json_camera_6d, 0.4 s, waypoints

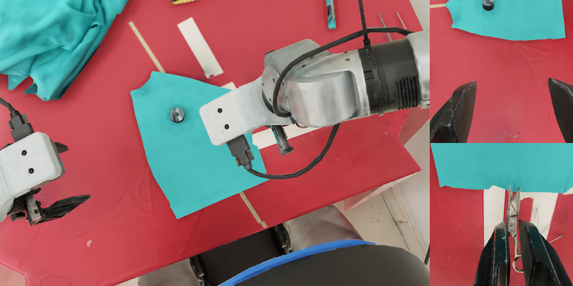R 68 -32 725, -7 20 98, -38 -91 16, 8. L -168 36 672, 62 -13 77, 41 89 -18, 58. Camera 749, 0 -17 -99
{"right": {"position": [0.068, -0.032, 0.725], "rotation": [-0.923, 0.357, -0.142, -0.377, -0.912, 0.162], "gripper": 0.008}, "left": {"position": [-0.168, 0.036, 0.672], "rotation": [0.665, -0.433, -0.609, 0.412, 0.892, -0.184], "gripper": 0.058}}

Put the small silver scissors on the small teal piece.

{"right": {"position": [-0.016, 0.020, 0.724], "rotation": [-0.947, 0.298, -0.116, -0.315, -0.933, 0.174], "gripper": 0.003}, "left": {"position": [-0.188, 0.042, 0.658], "rotation": [0.652, -0.435, -0.621, 0.435, 0.885, -0.163], "gripper": 0.060}}
